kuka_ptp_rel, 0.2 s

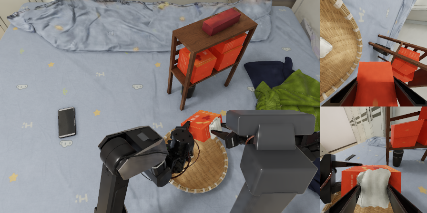R joints 50 93 -41 -32 -10 1, 312 -41 225, 57 59 -57, 62 -76 -17, 42. L joints -51 106 -26 -70 27 -112, 329 53 183, 81 -40 -43, 54 25 80, 49. Camera 0 194 876, 53 -4 -85, -4 -100 2

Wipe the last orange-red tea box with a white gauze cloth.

R: PTP_REL {A1 -4.31, A2 -0.39, A3 0.15, A4 0.16, A5 3.59, A6 -1.18}
R: GRIP(0.0)
L: GRIP(5.9)
